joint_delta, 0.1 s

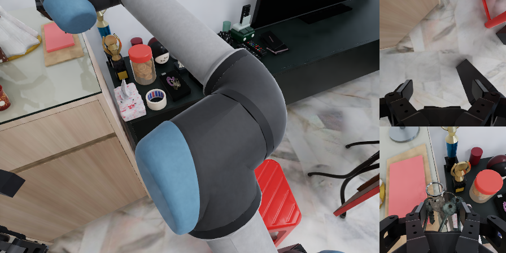R joints -168 -47 37 -115 -101 23, 862 21 544, 58 -7 -81, -22 -97 -7, 49. L joints -205 -116 116 -89 -89 17, 331 248 453, 0 2 -100, -68 -74 -1, 85. Camera 155 8 859, 52 -28 -81, -47 -88 0

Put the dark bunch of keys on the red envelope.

R525564422459514398460
